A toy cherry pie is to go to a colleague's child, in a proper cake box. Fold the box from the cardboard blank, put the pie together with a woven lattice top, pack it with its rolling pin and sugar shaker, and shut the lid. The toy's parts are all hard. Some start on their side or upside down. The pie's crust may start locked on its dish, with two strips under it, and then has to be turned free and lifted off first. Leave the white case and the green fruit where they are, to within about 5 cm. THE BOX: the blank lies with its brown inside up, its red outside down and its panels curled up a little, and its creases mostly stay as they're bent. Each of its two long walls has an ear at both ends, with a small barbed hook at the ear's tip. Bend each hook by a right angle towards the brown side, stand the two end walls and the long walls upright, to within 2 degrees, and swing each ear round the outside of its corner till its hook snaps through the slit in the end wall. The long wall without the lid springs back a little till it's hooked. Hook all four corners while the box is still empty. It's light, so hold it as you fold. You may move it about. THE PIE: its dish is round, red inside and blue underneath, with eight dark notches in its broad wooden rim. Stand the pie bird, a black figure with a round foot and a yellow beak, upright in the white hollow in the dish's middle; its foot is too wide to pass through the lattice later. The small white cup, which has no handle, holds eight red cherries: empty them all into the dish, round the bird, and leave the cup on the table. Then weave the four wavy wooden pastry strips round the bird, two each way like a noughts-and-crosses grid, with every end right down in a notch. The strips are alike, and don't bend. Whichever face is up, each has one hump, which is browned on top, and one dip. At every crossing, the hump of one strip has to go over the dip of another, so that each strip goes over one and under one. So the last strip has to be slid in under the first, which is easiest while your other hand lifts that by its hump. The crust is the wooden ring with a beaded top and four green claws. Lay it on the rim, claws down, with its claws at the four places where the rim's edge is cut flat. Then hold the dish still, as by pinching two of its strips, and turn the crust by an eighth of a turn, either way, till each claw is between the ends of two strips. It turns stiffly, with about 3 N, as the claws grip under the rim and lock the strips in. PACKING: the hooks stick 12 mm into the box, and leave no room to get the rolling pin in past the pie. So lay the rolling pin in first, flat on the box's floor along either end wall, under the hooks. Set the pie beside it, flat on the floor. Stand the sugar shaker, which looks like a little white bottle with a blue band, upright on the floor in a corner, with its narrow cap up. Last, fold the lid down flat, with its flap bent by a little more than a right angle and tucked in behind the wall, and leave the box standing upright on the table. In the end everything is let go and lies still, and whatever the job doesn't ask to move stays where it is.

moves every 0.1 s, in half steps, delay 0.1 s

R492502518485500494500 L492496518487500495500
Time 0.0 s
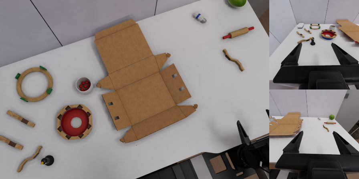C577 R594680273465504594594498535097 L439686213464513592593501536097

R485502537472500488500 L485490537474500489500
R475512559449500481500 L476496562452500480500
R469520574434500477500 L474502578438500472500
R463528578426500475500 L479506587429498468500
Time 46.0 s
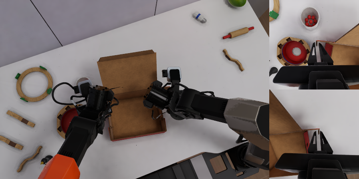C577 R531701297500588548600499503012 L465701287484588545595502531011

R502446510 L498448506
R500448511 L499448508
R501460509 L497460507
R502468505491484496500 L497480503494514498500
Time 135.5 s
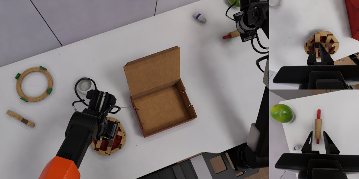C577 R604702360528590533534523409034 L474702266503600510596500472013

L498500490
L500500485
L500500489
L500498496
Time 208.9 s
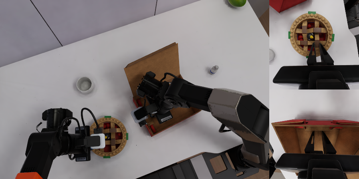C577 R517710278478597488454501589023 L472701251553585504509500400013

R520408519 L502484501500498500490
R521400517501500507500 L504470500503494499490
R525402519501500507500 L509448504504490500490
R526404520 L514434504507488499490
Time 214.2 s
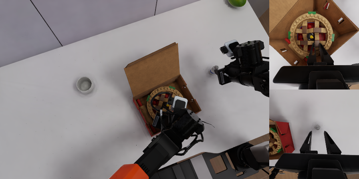C577 R577695317483588544593500536039 L532703278511583554596505472013

L496498500499500497509
L496498500500500500505
L494506498
L494510498
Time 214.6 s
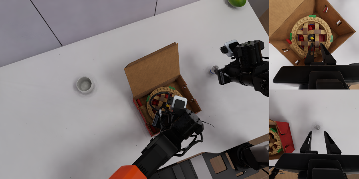C577 R577695317483588544593500536039 L532701279513582556596504472021

L494508498
L496506498
L498504499
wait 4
R497512507 L499486491
R496526514 L500472485
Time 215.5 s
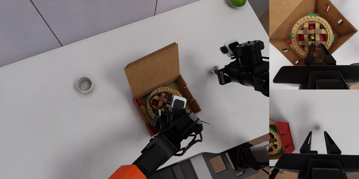C577 R577695317483588545593500536039 L531702278512583555596505472021

R495538517 L498446480
R495544517 L501420477
R495534513 L499400476
R497526507 L497390477504500495500
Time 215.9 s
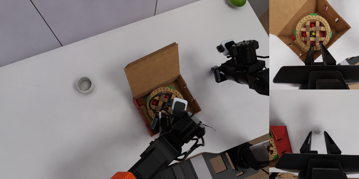C577 R576700320483587545593500536039 L530693274511584553596506471021

R498514504497500497461 L475388477502502486500
R500508500499500497461 L455390477501506477500
R498504499498500499476 L434390481503506473500
R498502499498500499484 L425388488505504472500
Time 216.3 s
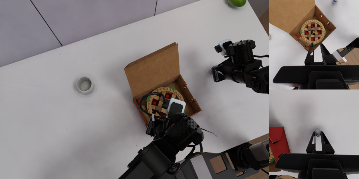C577 R576702321484588545594499535017 L526675270521583552595496468021

R498502499500498500484 L422410506511510457500
R499502497500498500484 L419430522517516444500
L402456542531518446500
L398468553546522448500
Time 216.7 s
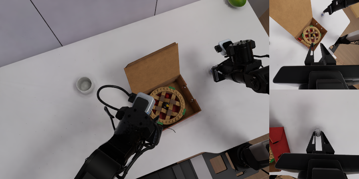C577 R576702321484588545594499535017 L514662272552568551584470454021

L397486554553522457500
L399500560558520466500
L414506561561524478500
L423516565564526486500
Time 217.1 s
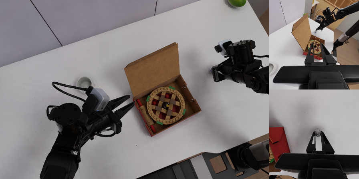C577 R576702321484588545594499535017 L498656281579526555561473426021

L445526590554520495500
L464536611545516501500
L485536598529512503500
L495538574518506503500
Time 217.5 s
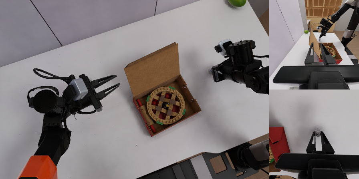C577 R576702321484588545593499535017 L489655296588502547547504412021

L502528538506504500500
L502514516
L500506504
hold
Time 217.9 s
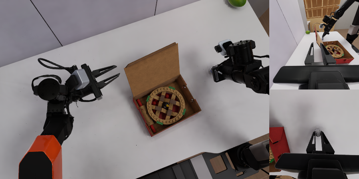C577 R576702321484588545593499536017 L489660303589501545545509411021

L499496502
hold
hold
hold
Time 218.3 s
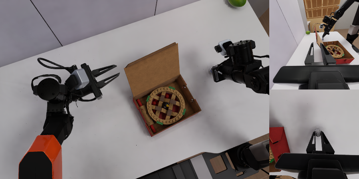C577 R576702321484588545593499536017 L489660303589500545545510411021

hold
R500482500
R499464502
R498442504
R498422510506502502490
R480422500506500502490
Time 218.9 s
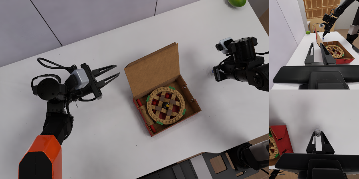C577 R576697320484589542593499536017 L489660303589500545545510411021

R464428493
R442440482504496502490
R429446479502494501490
R422456474502492501490
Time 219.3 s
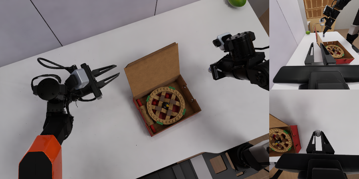C577 R568686317483589542593500538017 L489660303589500545545510411021

R421464476502494501490
R418480472503494499490
R414486473504494500490
R415498471502492501490
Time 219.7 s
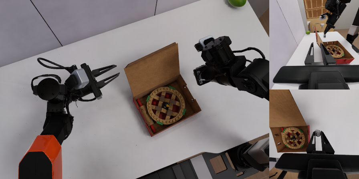C577 R552680311481589542591500541017 L489660303589500545545510411021

R418504472502492501490
R440506482
R459504489
R482500501
